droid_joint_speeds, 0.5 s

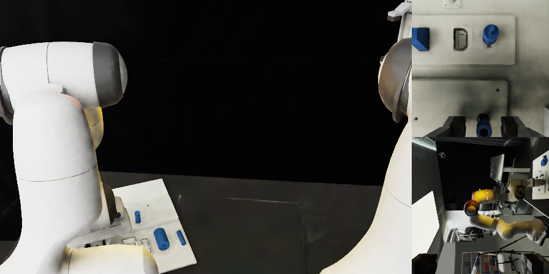R joints 7 6 -44 -95 67 32 17, 401 -310 615, -40 91 -10, 4 -10 -99, 78. L joints 12 19 2 -158 -15 176 51, 355 358 34, 0 0 -100, 38 -93 0, 32. Camera -387 31 880, 84 3 -54, 4 -100 0

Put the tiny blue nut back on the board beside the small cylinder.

[0.00, 0.00, 0.00, 0.00, 0.00, 0.00, 0.00, 0.00, 0.00, -0.01, 0.00, 0.00, 0.00, 0.00, 0.00, 0.70]
